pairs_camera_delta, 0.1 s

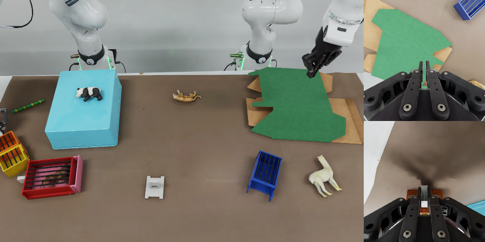R -676 53 1014, 33 85 40, 79 -48 38, 13. L 416 -154 866, -2 59 81, -93 29 -24, 8. Camera 889, 2 -59 -81

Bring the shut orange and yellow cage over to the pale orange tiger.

R: position x=+1 y=-3 z=-2 rotation rx=+0.0 ry=+0.3 rz=-0.2 grip=-13 | L: position x=+0 y=+0 z=+0 grip=+1
